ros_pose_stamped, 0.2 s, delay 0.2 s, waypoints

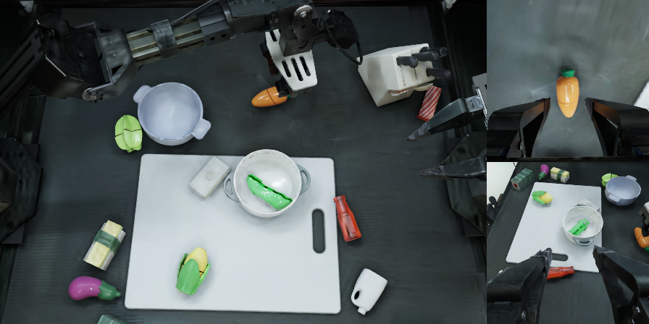R -23 -231 237, -9 89 -45, 99 10 0, 42. L 189 -68 67, 0 -1 -100, -96 -29 0, 41. Camera -225 13 761, 35 -2 -94, -2 -100 1
right_pose: {position: {x: -0.0231, y: -0.2313, z: 0.2373}, orientation: {x: -0.572, y: -0.632, z: -0.350, w: 0.388}}
right_gripper: {position: 0.0423}
left_pose: {position: {x: 0.1889, y: -0.0681, z: 0.0669}, orientation: {x: 0.803, y: -0.597, z: 0.003, w: 0.002}}
left_gripper: {position: 0.0406}

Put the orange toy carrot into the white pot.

right_pose: {position: {x: -0.0233, y: -0.2319, z: 0.2373}, orientation: {x: -0.573, y: -0.633, z: -0.350, w: 0.386}}
right_gripper: {position: 0.0417}
left_pose: {position: {x: 0.1889, y: -0.0681, z: 0.0319}, orientation: {x: 0.801, y: -0.599, z: 0.004, w: 0.003}}
left_gripper: {position: 0.0551}
